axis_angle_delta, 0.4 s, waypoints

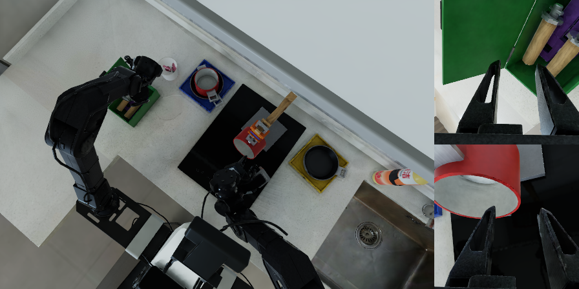R 344 -1 137, 79 2 -61, -25 -90 -36, 39. L 311 484 139, -5 62 -78, 29 -74 -61, 30. Camera 235 47 900, 14 9 -99, 56 -83 0

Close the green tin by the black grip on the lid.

right position: 0.0 0.0 0.0; gripper: 4.0
left position: 0.6 2.4 3.5; rotation: -0.38 -0.37 0.85 26.6; gripper: 3.6
